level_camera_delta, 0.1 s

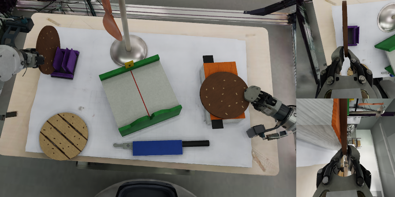R 335 829 290, -84 0 55, 0 -100 0, 9. L -355 752 384, 9 86 50, 99 -2 -15, 10. Camera 906, 0 95 31, 100 0 0

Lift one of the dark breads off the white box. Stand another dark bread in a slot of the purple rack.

R500500500500500500491 L501504500500500500490
